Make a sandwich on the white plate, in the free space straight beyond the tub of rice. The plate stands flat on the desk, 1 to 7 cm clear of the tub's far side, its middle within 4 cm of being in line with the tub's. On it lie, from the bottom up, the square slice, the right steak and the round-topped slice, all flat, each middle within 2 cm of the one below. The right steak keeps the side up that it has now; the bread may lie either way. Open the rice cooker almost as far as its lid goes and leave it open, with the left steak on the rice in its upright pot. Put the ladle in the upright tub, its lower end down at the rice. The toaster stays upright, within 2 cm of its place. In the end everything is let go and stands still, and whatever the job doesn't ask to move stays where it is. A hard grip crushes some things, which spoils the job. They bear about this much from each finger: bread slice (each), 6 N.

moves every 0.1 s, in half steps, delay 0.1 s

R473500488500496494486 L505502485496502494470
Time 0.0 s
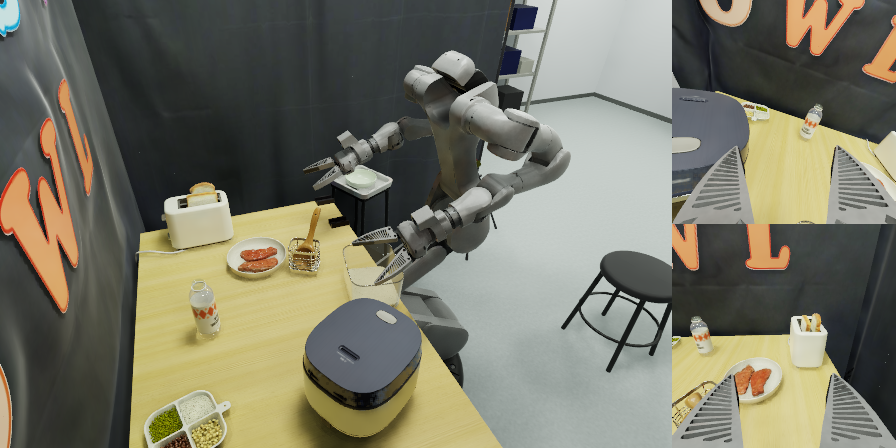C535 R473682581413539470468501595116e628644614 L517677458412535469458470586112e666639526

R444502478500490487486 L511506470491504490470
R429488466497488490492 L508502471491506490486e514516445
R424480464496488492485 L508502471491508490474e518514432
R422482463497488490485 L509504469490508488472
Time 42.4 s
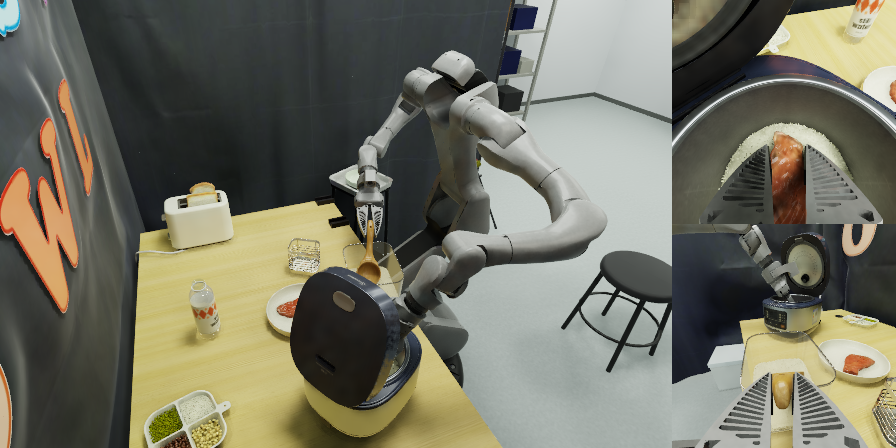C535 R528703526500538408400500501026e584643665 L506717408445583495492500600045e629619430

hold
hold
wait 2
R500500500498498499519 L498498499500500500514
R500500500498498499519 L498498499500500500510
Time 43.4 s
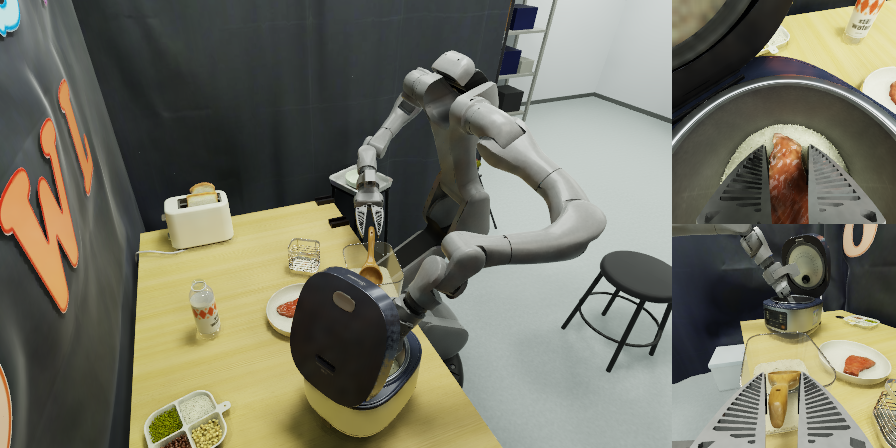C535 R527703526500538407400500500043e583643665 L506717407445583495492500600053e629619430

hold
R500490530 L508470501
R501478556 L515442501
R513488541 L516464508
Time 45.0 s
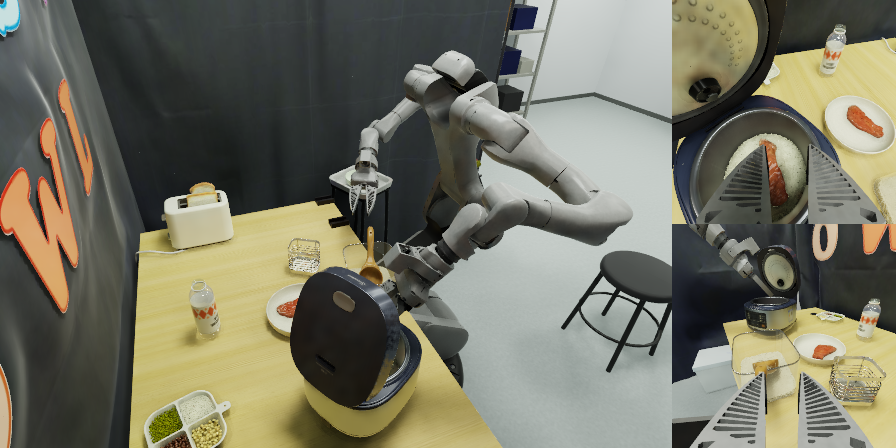C535 R518695548485540410402501517043e599629667 L515688422434575493489500599053e650619441

R439496516503520499500 L472506571500498506500
R459496508500512500500 L479498541498498506500
R454494509500512500500 L477494540497498508500
R439494514503514499500 L471498555499496508500e495500496
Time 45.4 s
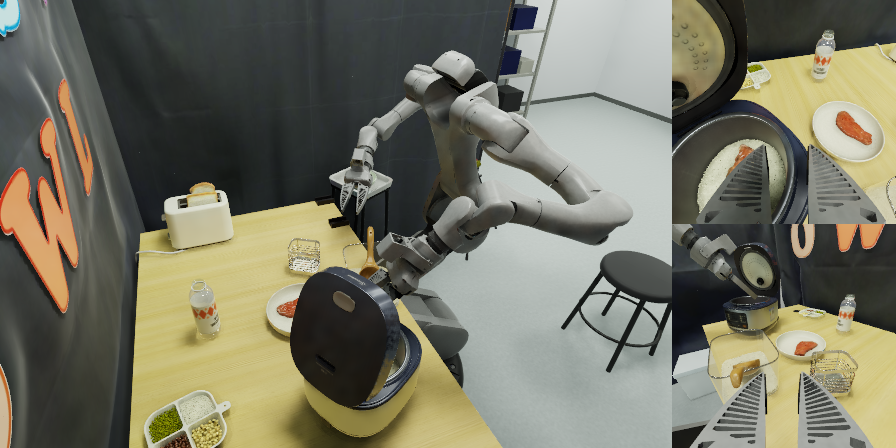C535 R507695551475541413404503529043e599631666 L510689434431572491487500599053e650620441

R428492516503518499500 L466496569498498510500e490502492
R454494509502510501500e496520492 L480498544498500506500
R452494510501510503500 L480498544500498506500
R435492515502514501500 L473500552499496508500
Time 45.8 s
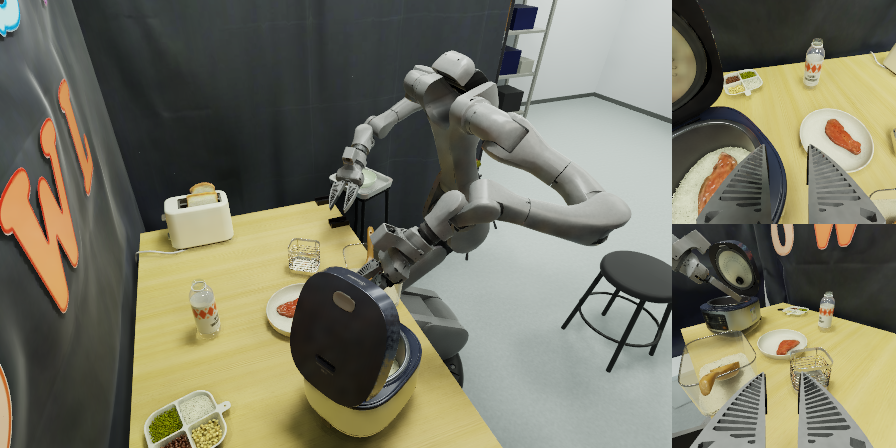C535 R498694554469543415407503536043e597634665 L506690443429569489486500599053e648621440

R421490518502518501500 L466498564498498510500
R447492510502512501500 L474494542499500508500
R448492509500510500496 L472498535497498508500
R434492512500514500500 L468510541497496508500
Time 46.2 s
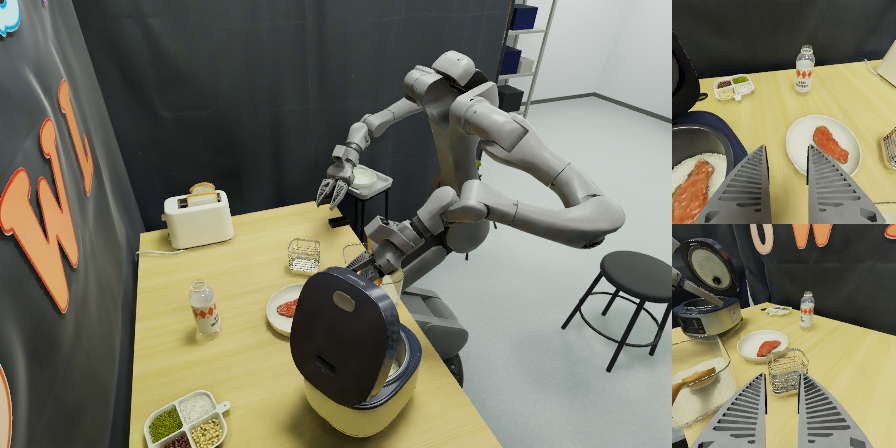C535 R487694556461544419411504545043e594638665 L501691453426566488484500599053e643623438

R419492517502518501500 L462508552498498510500
R445492512502512501500 L469496531497500508500
R445492512502510501500 L470504525499492504508
R432494516502514501500 L465520532501486498508
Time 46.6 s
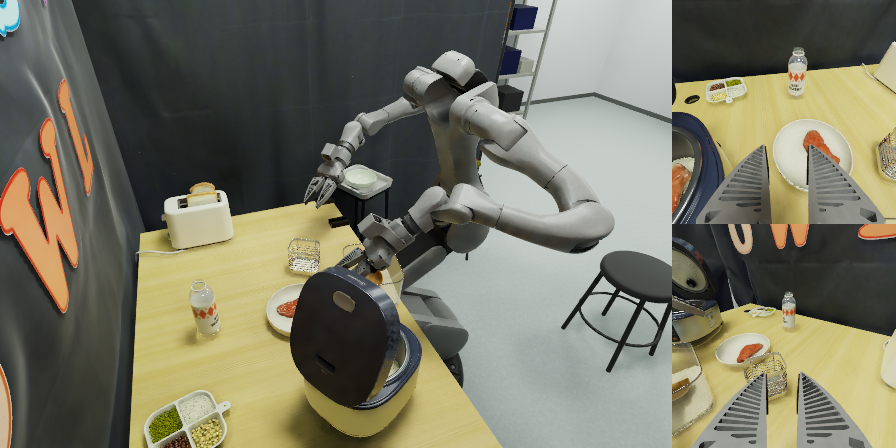C535 R475693559454545424416504554040e589642664 L497696462425565486481499598056e633626434

R421490518504518501500 L453514534500484500505
R447492510502512501500 L452488508496488505500e428532487
R450492509502510501500 L446490502500492511509
R466496507500506500500 L471504504502496505509
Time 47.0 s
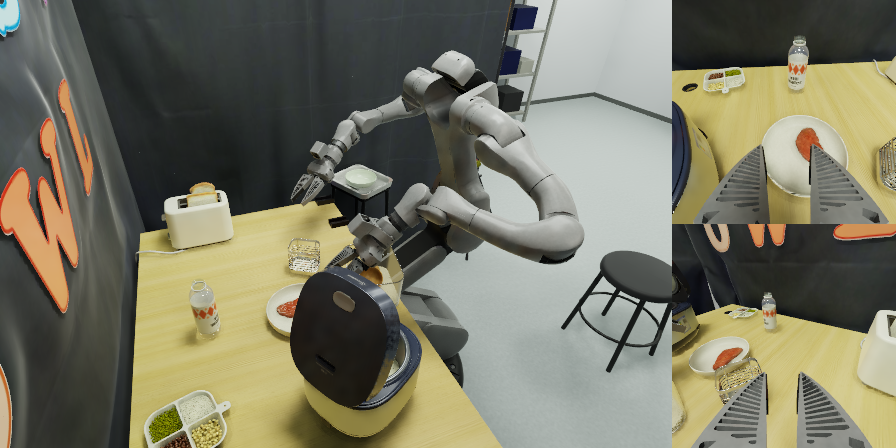C535 R462692563446546430422503562040e583646663 L490701468426565481474498596065e621634432

R483496500 L484498503503498503505e515568535
R499498497 L494494498e519554530
R499496497 L504508508
R499496497
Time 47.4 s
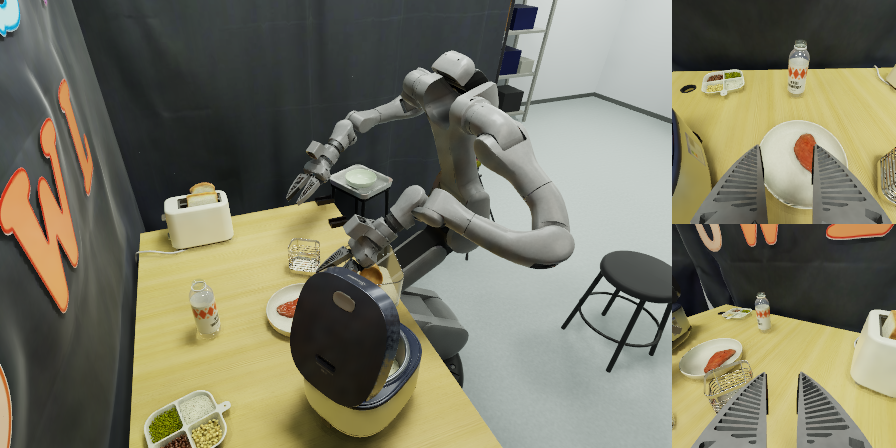C535 R461692563445546430422503563040e581647663 L489701468426565481473497596068e621641435

R499496497
hold
hold
hold
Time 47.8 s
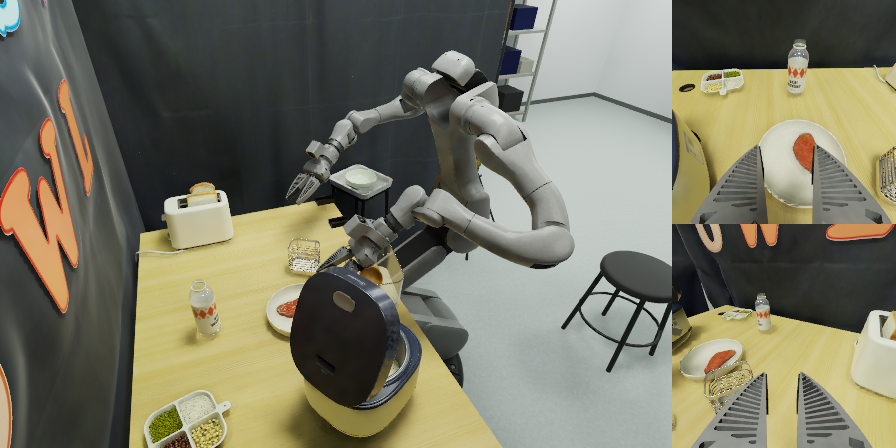C535 R460692563446546430422503562040e581647663 L489701468426564481473497596068e621641435

hold
hold
R472498507501508498500 L492512504499496497500
R441496515503516499500 L484522509499492496500
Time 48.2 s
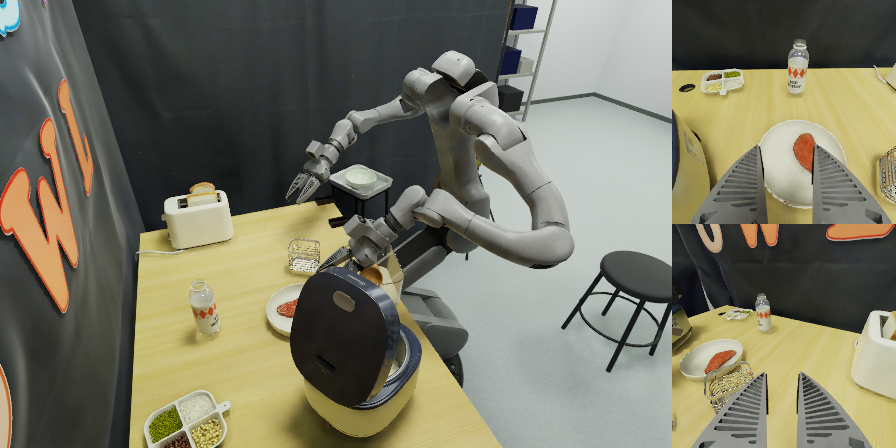C535 R457692564444547432424504565040e578648663 L488702467426564480473498596068e621651444

R434496516504516499500 L483524517502492494500
R433494514503516499495 L482530521505488493506e475656680
R428494516503518499495 L480536525507488494506e460604645
R432492516502516501500 L479526528508492496500e465552583
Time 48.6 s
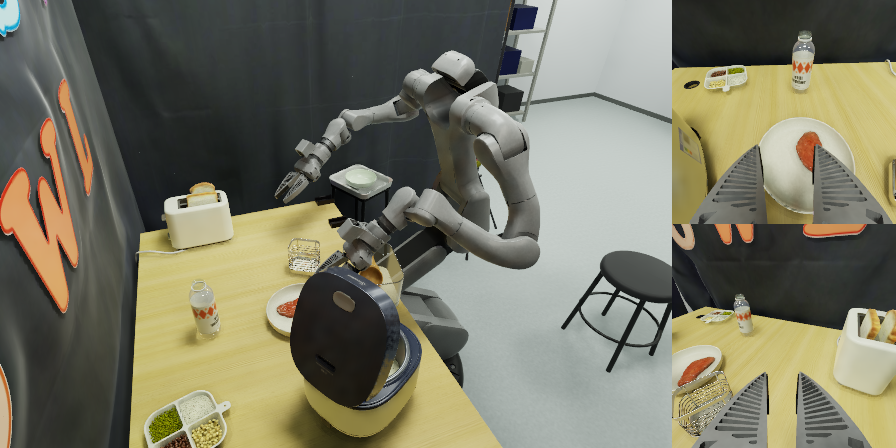C535 R446691566438549439431504573035e571651661 L485707469430567476467499594072e619669463

R432490516502514501500 L480520518503494499500
R427492518503516499500 L480520514501494498500
R420492520504518501500 L479520510501492498500e471522551
R444492514503512503500 L486512510503494499500e478518549
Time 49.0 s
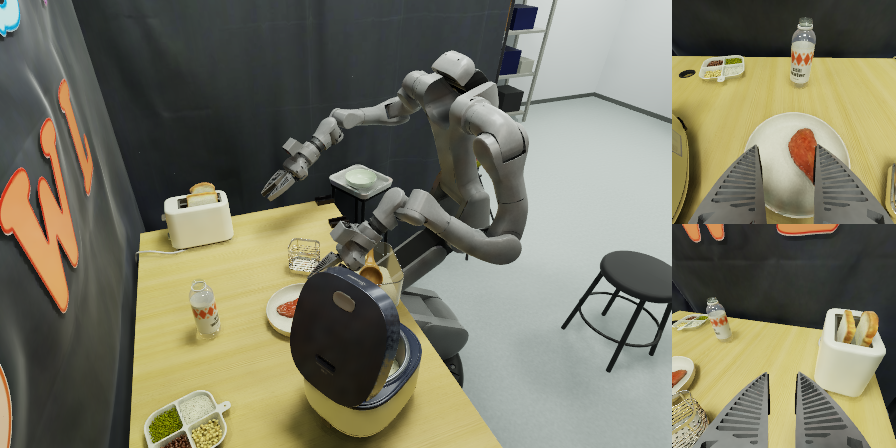C535 R433691570432550447440503580035e562655658 L482712471432568473462500593072e614676474

R444490514502512501500 L487514519503496497506
R436496517503516499500 L484518513501494496506
R420490520502518501500e440522465 L481522512501492498500
R444488514502512501500e458518474 L485512507e484510543
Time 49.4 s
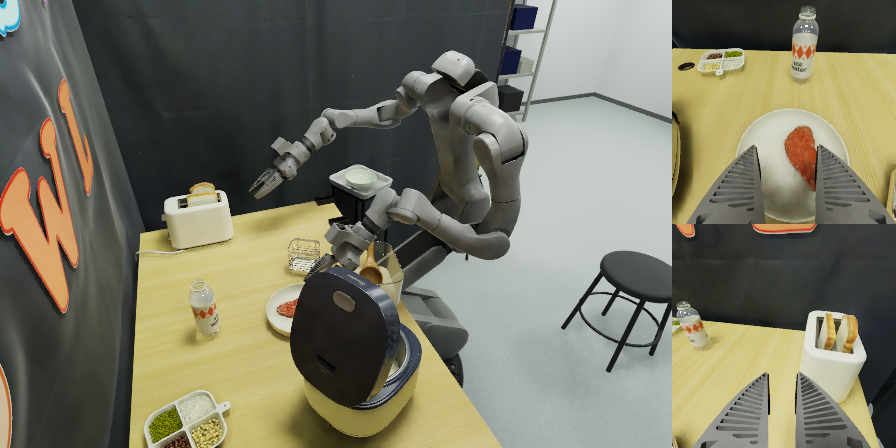C535 R420690573427551455448502585035e551658654 L479716474435570471458500591077e609679482

R444486514500512500495 L487512506501494498500e483510551
R434494516503516499495 L487520517503494497500
R427490520502518501500 L483522517503494497500
R444486514501512503500 L485512507e482504538
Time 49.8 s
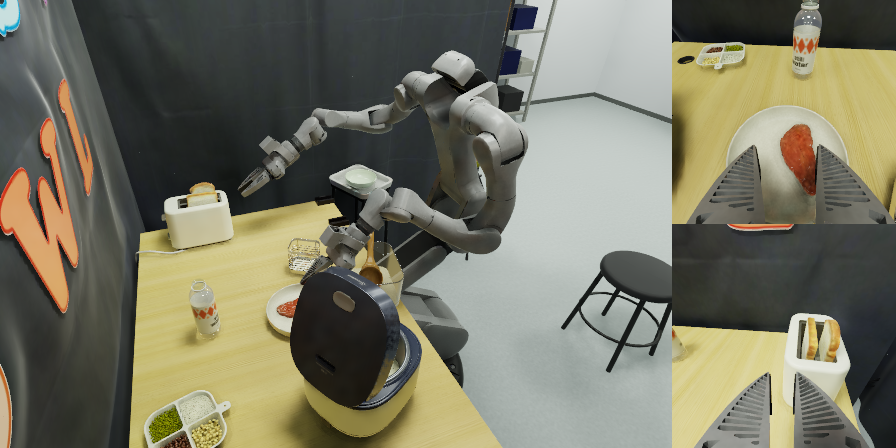C535 R410689576424552462456501590030e543660649 L477720476438572469455500590077e606680488

R454490511500510500500 L485508505500496500506e484504543
R458496510501510498500 L490512516503498499506
R460492511502510501500 L491512514501498498500
R468494507502508501500 L491506507501496498500
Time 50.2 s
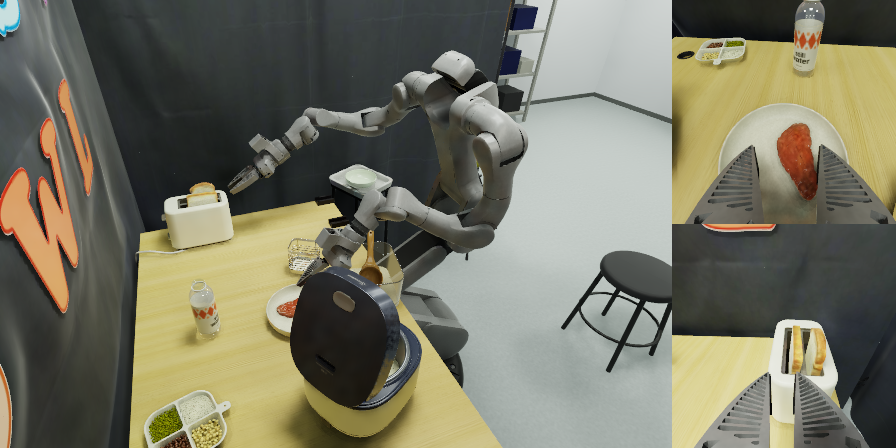C535 R401688578422553467462501592030e536661645 L475723477439573468453500588082e603680495

R476498506 L490502503e489500530
R481498506500504500500 L493502502e493500530
R485500505 L495504509
R486502503500504500500 L498506506
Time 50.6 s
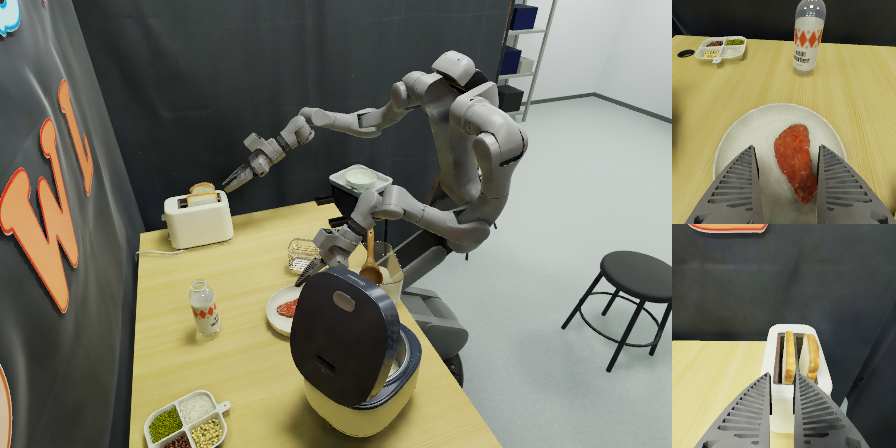C535 R397687578421553469464501593030e533661642 L474723477440573467452500588082e602680498

R488502504e492506486 L497504503
R490502505502504501500 L495500502500498500500
R490500505 L494500504e493500519
R490502505502504501500 L493498502e493498519
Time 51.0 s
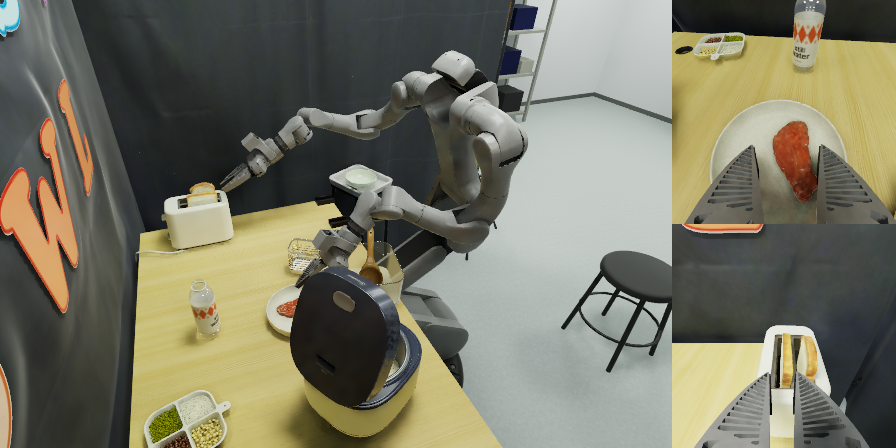C535 R396687578420553470465501594030e532662641 L474724477441573466451501587082e602680499

R492502505 L495500507
R496502505 L498500506
R498504506
R498504506
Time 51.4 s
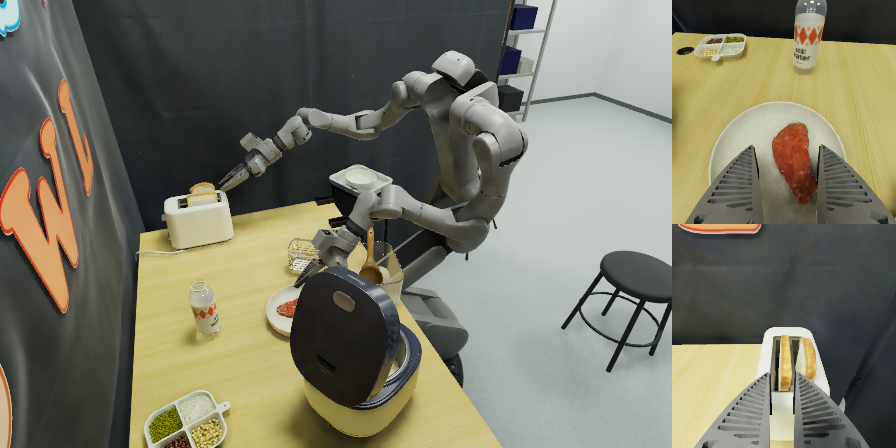C535 R395687579420553471466501594030e531662640 L473724478440573466451500587082e601680500

R499504504
R499504504
hold
hold
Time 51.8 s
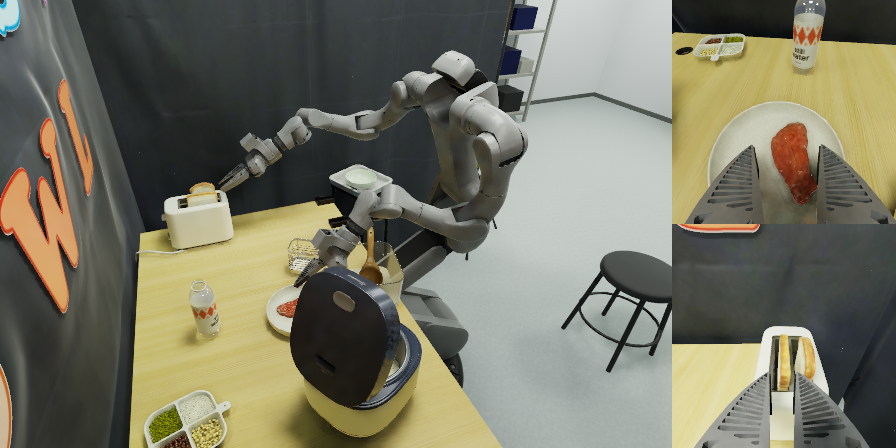C535 R395688579420553472467500594030e531662640 L473724478440573467451500587082e601680501

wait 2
L492516499500494500500
L482532498499488502500
R483512494 L479532494501492498492
R469522486 L484526492503496497493
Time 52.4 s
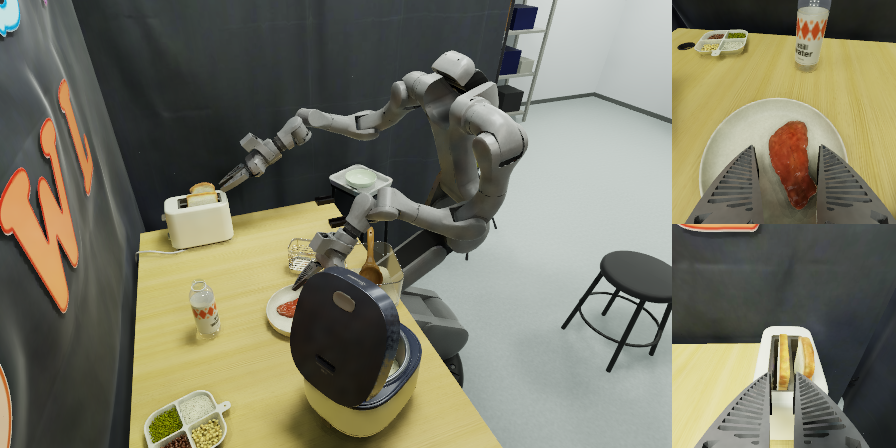C535 R394690579420553472467499594030e531662639 L471729478442573464448501585079e600680501

R469512485498498499500 L488514491503498497495
R473504488 L492510499
R474504490 L494508500503502499500
R476506489 L496510499
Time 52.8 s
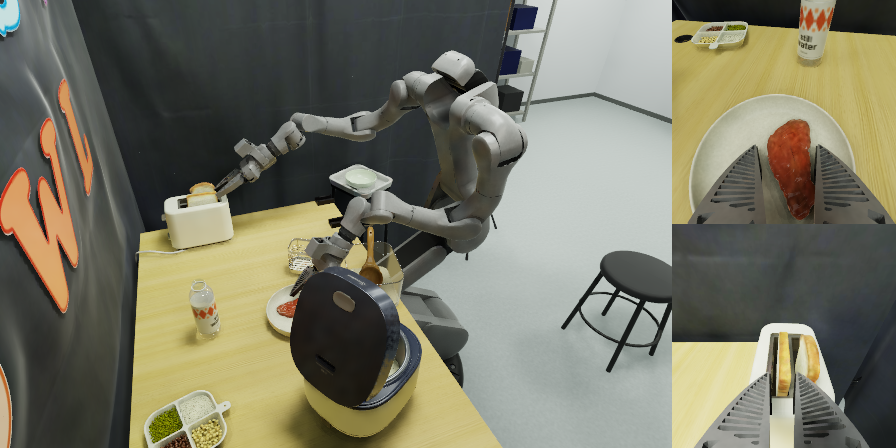C535 R389693577421554472466500594030e527662637 L470732477444575465447500585074e597680501

R482502491 L497508497
R486500493 L498508499501500498500e493500506
R488500491 L496506499e491498507
R490502492 L497504501
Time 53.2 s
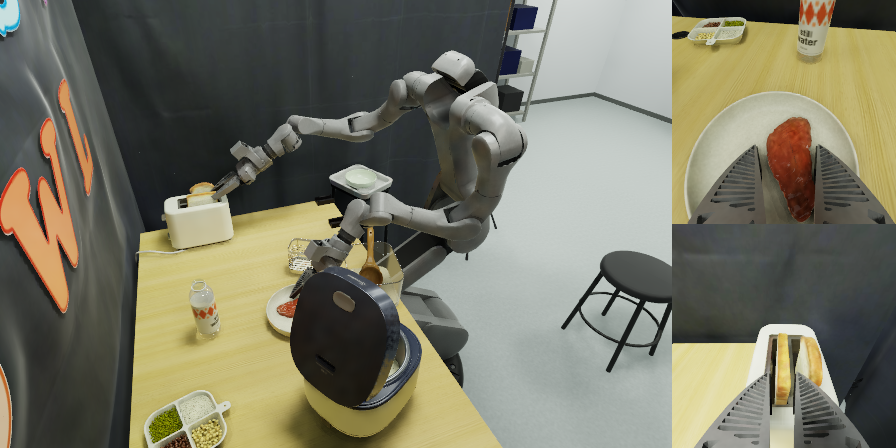C535 R386695576420554472467500594030e526662635 L470734477445576465447501585074e596680501

R490502492 L499504497501500498500
R490502492 L497504497
R490500492 L499506497
R494498493 L499504497
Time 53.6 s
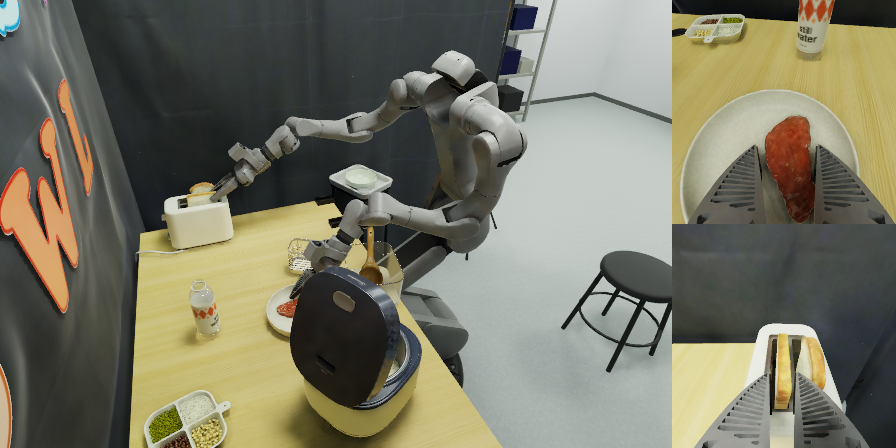C535 R384696576420554472466500594030e525662634 L469735477445576465447501585074e596680502

R498496495499498502485 L497500497
R499496496499498502485 L497500497
R501500498498500499493 L498498495
R501502496 L498498495
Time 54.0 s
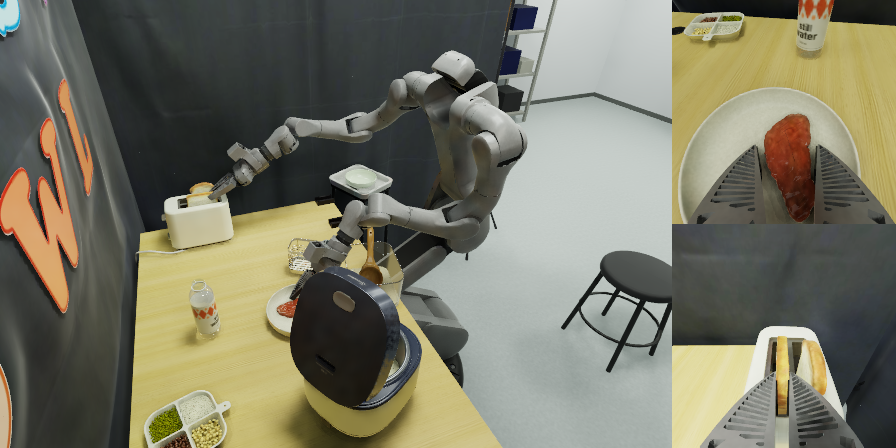C535 R383695575420553471466500594014e524662634 L469735477446576466447501585074e596680502

L498498495
L499498497
R500498500500500500495 L499498497502500501460
R500498500500500500495 L500498500502500501460
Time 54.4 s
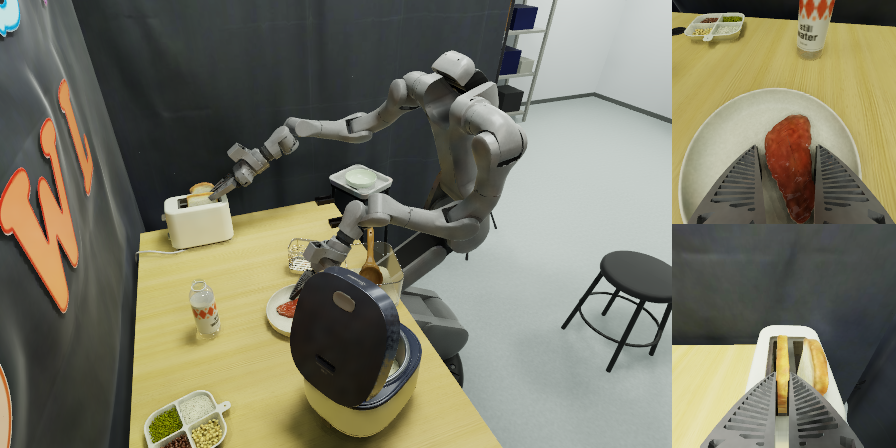C535 R384696575420553471466500594013e524662634 L469735476445576465447501585056e596680502

L499500502501500498460
L501502504501500498460
L501500503500500500460
hold
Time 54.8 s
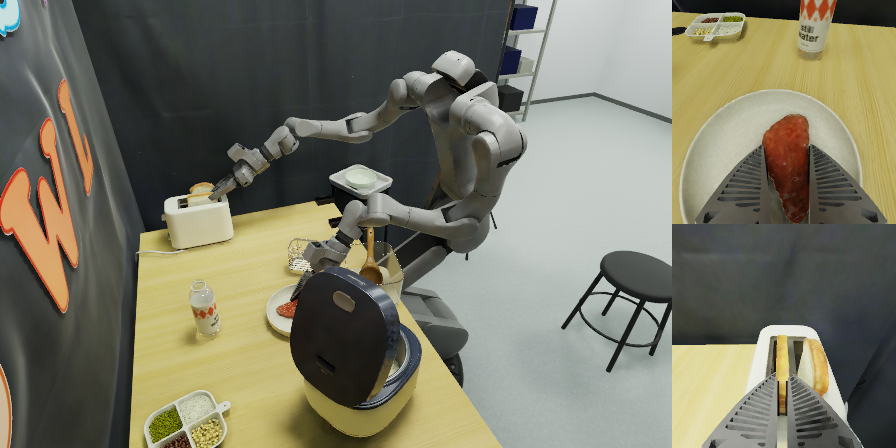C535 R384696575420553471466500594009e524662634 L469735477446576466447501585056e595680502

hold
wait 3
R500480500 L500488500
R500462500 L500474500
R498428499 L500450500499516502490
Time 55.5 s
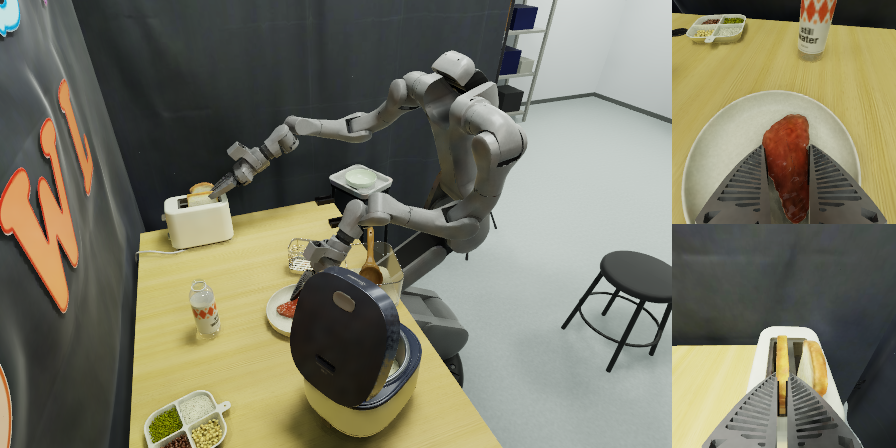C535 R384690575421554471466501594009e522660634 L469731477444576467449500586056e596680498

R498406499 L499432497499530504490
R498392499 L508430467496534505490
R499392497 L512434443496532505490
R503414492498498499500 L519444413492526505490e534464319
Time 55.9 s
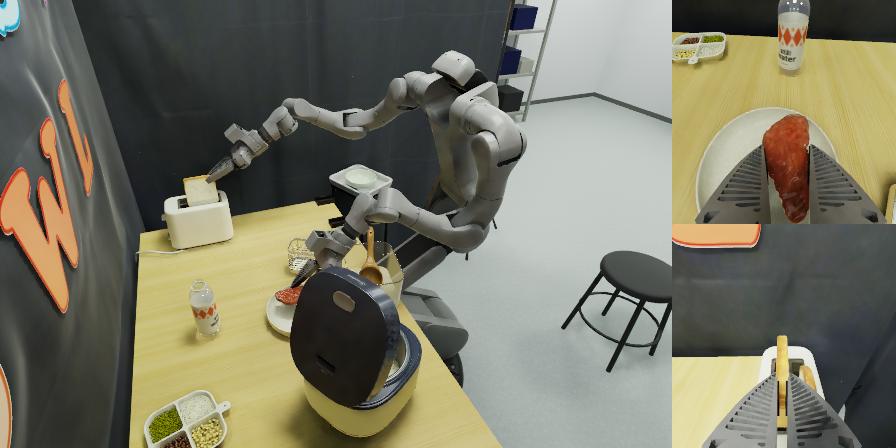C535 R384673575421554472466500594009e516657632 L469721476437575479465496594056e598678485

R505434485497500497500 L520448405490526505490e539450335
R511448483498500495500 L519456407490520503490
R522468468493500489500e470474493 L516462427495520502490
R533488457487500483500e474476497 L517464432495520502490e546420387
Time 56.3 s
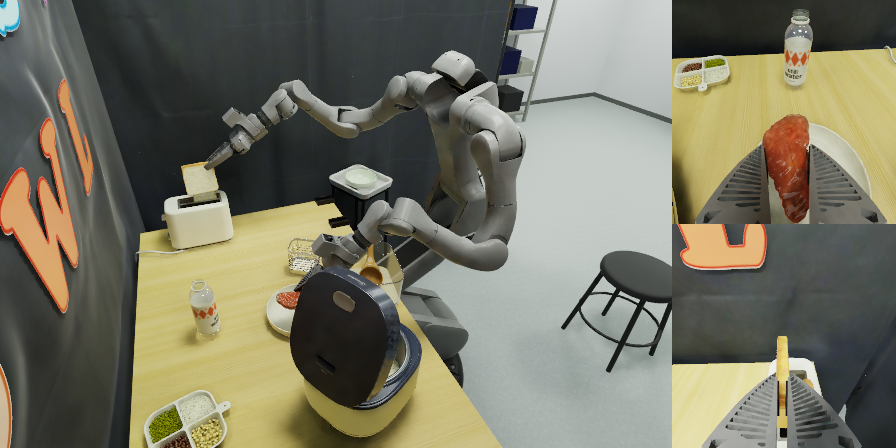C535 R388663570424557469466505594009e509653628 L473712460431572488481498598056e606669458

R533498461488502481500 L517466432495520502490e550402386
R535500455489500479500 L517468423495518502490
R541504447489500479500e479478499 L519468426495520502490
R539500451489500479500e485460535 L520470428496520501490e549382431
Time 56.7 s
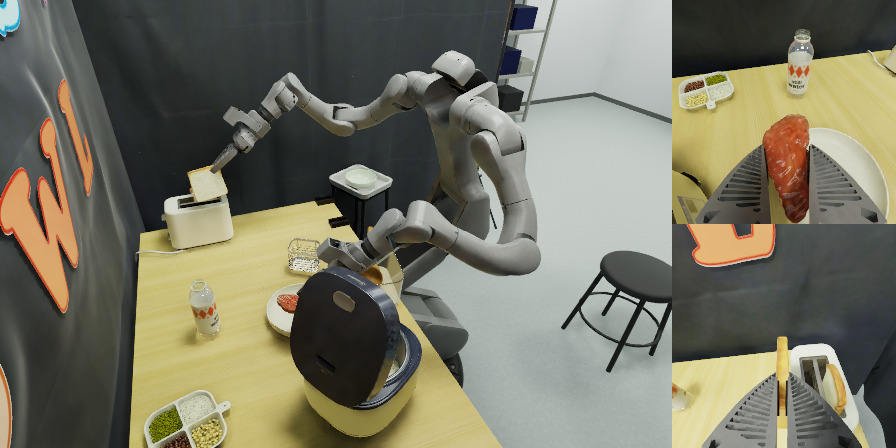C535 R398664559435566462467520592009e505648628 L475703447428569499497499600056e615650440

R536498460489502479500 L516486457496510499490e530414453
R535494464487504478500 L510500478
R529494468488504481500e490444545 L504504495
R527492467490504481500e488446534 L501502496
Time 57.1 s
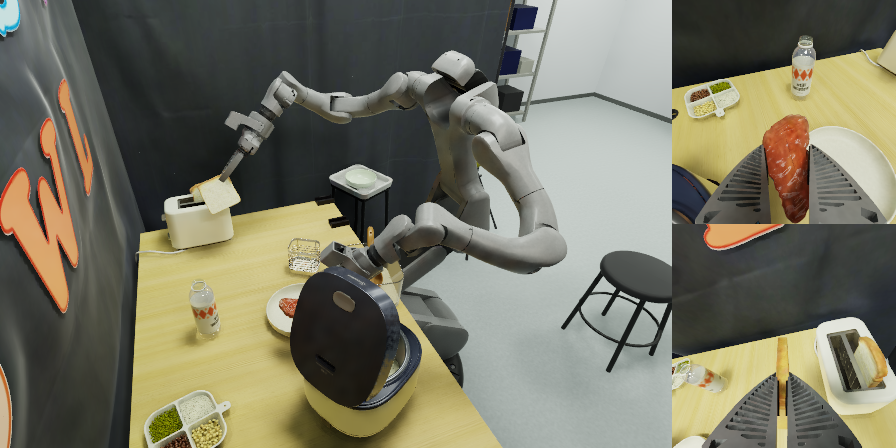C535 R407666549446573457472533590009e502640634 L477702443428569500500500600056e619640433

R535490457486504480500 Le504476489
R530488460487502483500 Le503472486
R533504457488502481500e490474505 L502502494
R537508452487502476500e489476502
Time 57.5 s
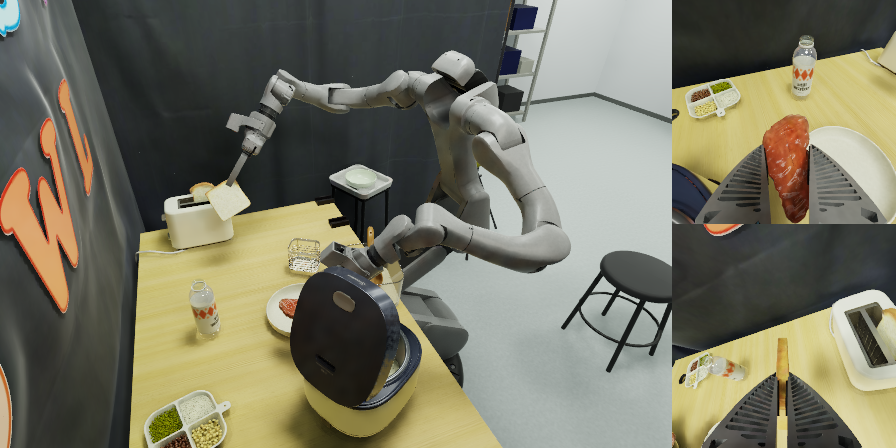C535 R414667541456576452478543588009e501635637 L477701442428569499499500600056e619638432

R530500460488502481500
R528504459487502483500
R539522451487502478500 Le501478492
R541528453489500479500e496494501 Le501478492
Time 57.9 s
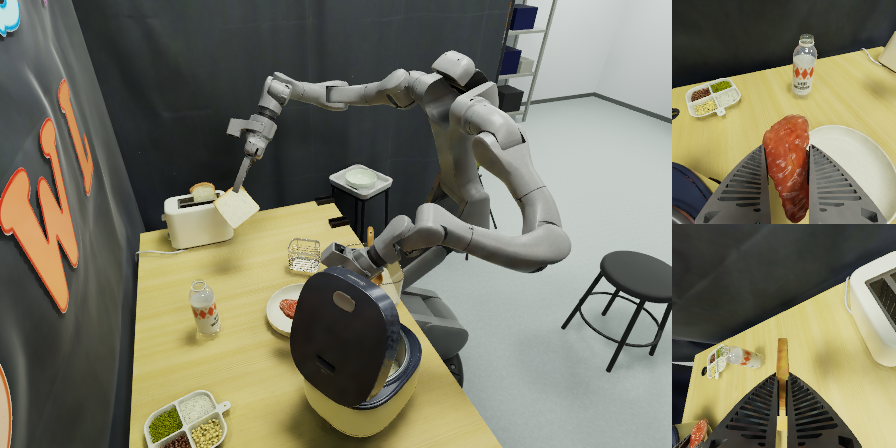C535 R421667532466576445485554583009e499633636 L477702443428570500500500600056e619637432

R539536457490500479500e499492504 L499500496
R531522456487502483500
R534528453488502481500
R543544452489500479500
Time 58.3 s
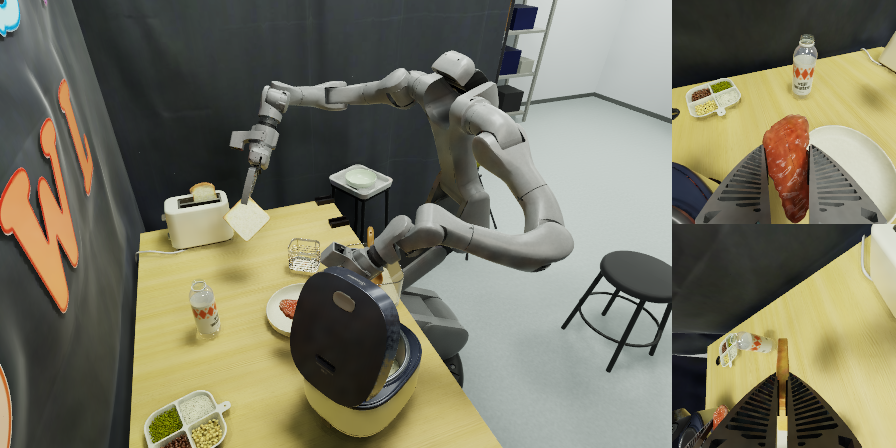C535 R429673523477576439493561579009e499633636 L477702442428570499499501600056e619635431

R544552450489500479500e503508497
R546556451489500479500e503506499
R531538456488502481500
R534540455488502481500
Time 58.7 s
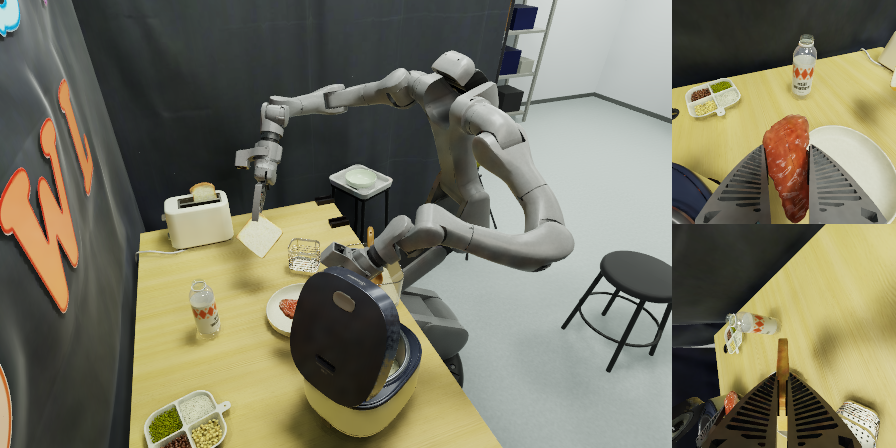C535 R437682514487574433502567574009e500636634 L477702442428570499499500600056e619635431

R541552453489502479500
R530538470493502485500
R530538470493500485500 Le501490496
R535546462490500481500e504520484 Le501490496
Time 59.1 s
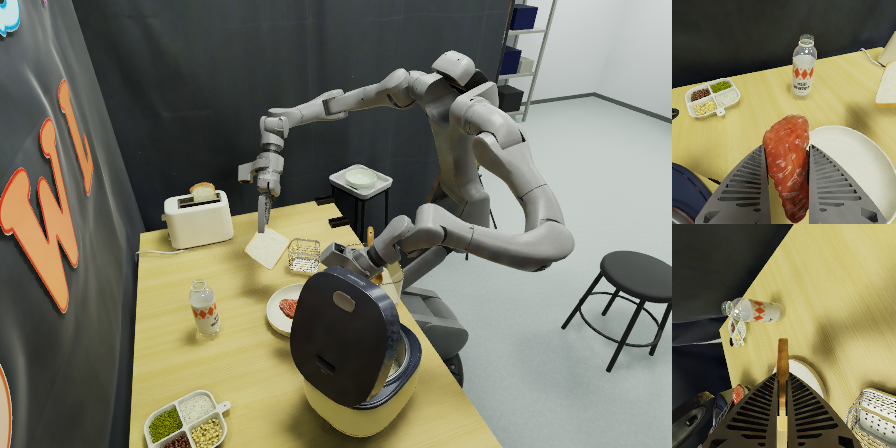C535 R443689507494570429510571570009e500640631 L477702443428569500500500600056e619635431

R547556453489500479500e508528479
R527532472492500486500
R530534470493500485500
R538546461490500481500
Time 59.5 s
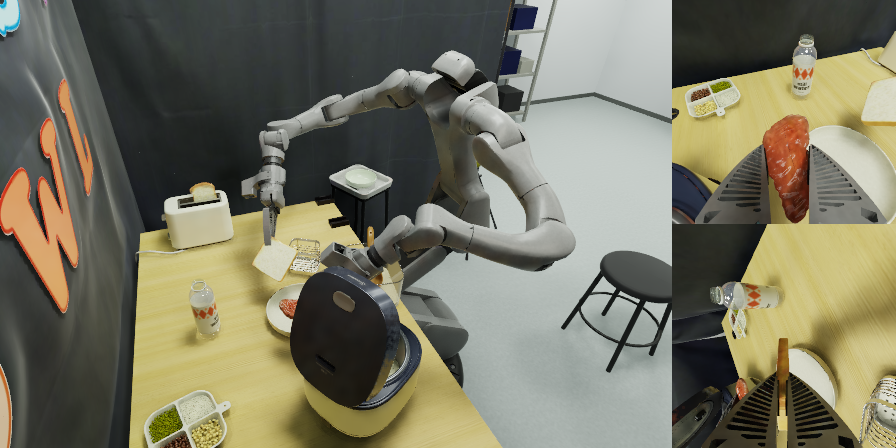C535 R449696501502566425518574565009e501644627 L477702442428569499499500600056e619634431

R546552457490500479500
R534538470493500485500
R526530475493500489500
R526530475493500489500
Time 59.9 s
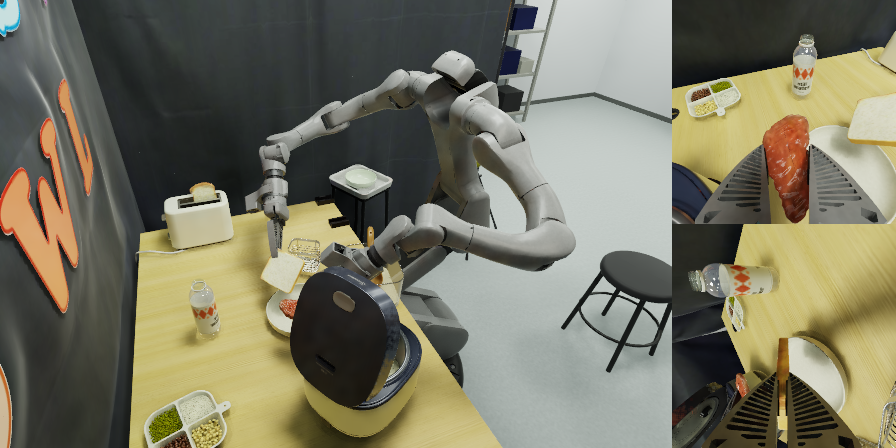C535 R454702494508561421525575561009e503649622 L477702442428570499499500600056e619634431

R527532478496500488500e517534472
R524526481495500490500e519532473
R524530486496500492500
R519526490498500493500
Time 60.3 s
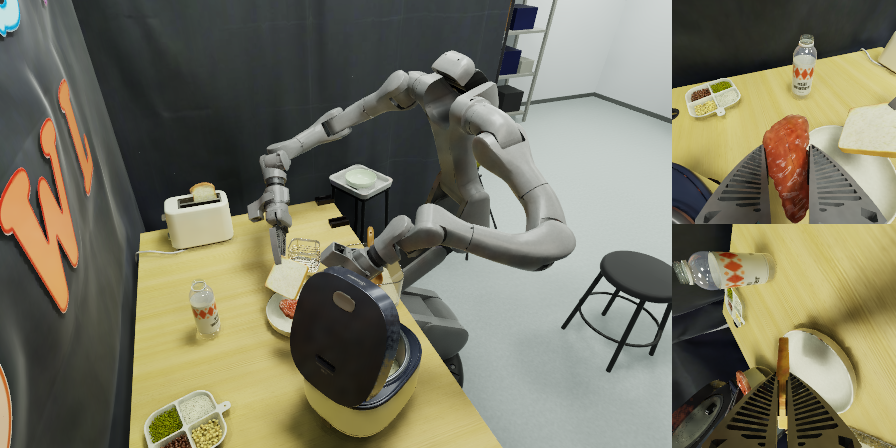C535 R458706490512558419530575558009e504653618 L477702442428570499499500600056e619634431

R512516491
R512514491499500496500
R512514491e513518483
R512514491498500495500e513520481
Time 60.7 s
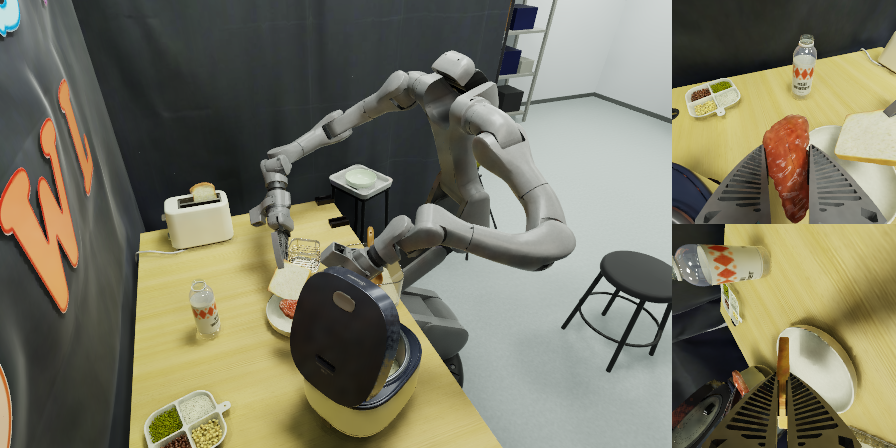C535 R459707488513556418532576557009e506655616 L477702442428570499499500600056e619634431

R517522494
R514520497
R507512498
R504510499
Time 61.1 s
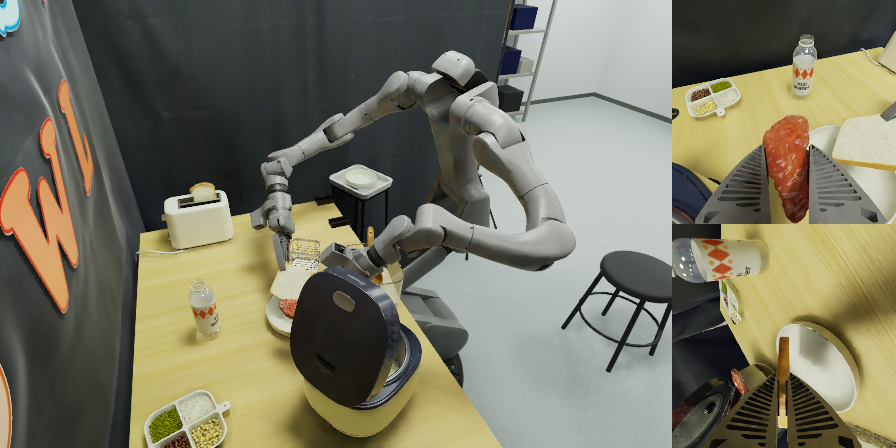C535 R460708488514556418532575557009e507656615 L477702442428570499499500600056e619634431

R504508499
R504508499
R504508501
R502506501
R500504500
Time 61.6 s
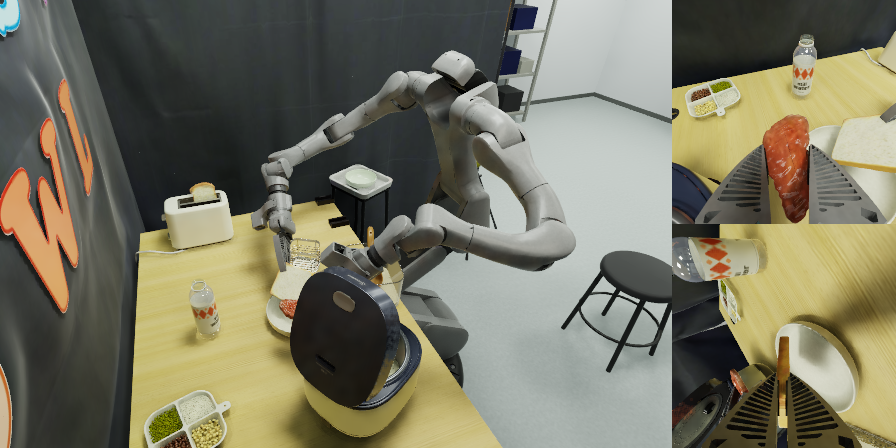C535 R461709488514556418533575557009e507657614 L477702442428570499499500600056e619634431

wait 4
R510514484
R520528469
R524532464
R518528468
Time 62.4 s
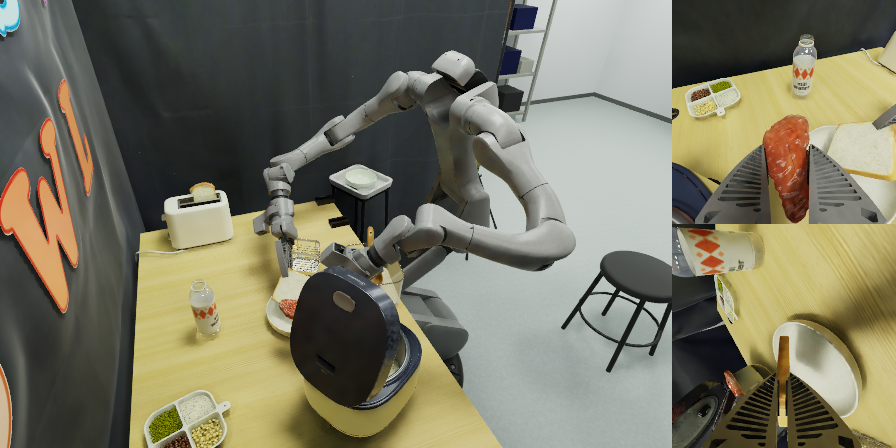C535 R463714483514556419532575557009e508658612 L477702442428570499499500600055e619634431

R513520477e515518471
R510518484e514516473
R513522488
R509520493
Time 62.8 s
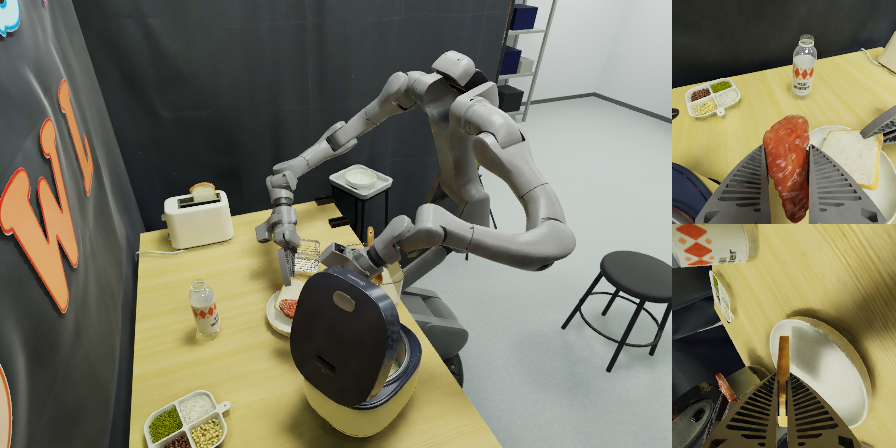C535 R465718480513556419533575557009e510661608 L477702442428570499499500600055e619634431

R505512493
R504508495
R503508497
R503508499
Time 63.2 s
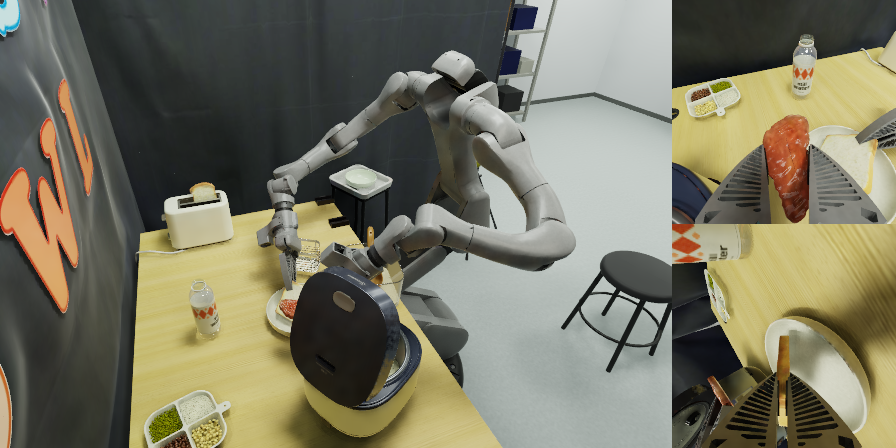C535 R465720479514556418533575557009e511661606 L477702442428570499499500600055e619634431

R503508499
R503508499
R502508501e505506487
Re504504489
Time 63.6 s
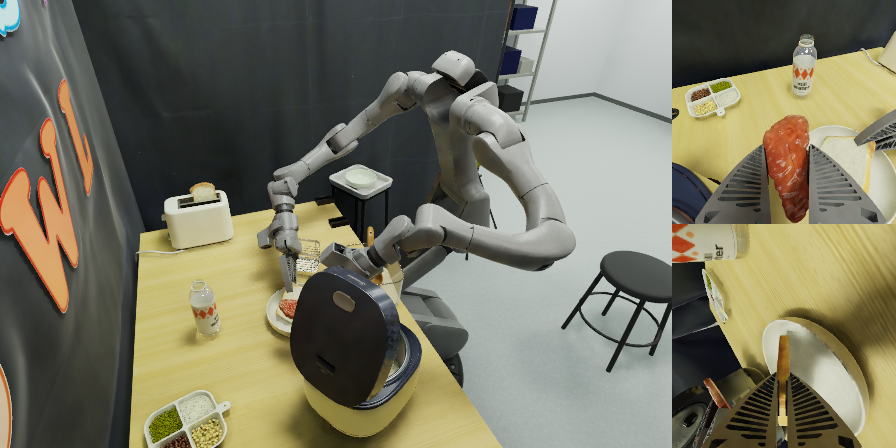C535 R465722479513556418533575557009e511662606 L477702442428570499499500600055e619634431

R504502499
hold
hold
hold
hold
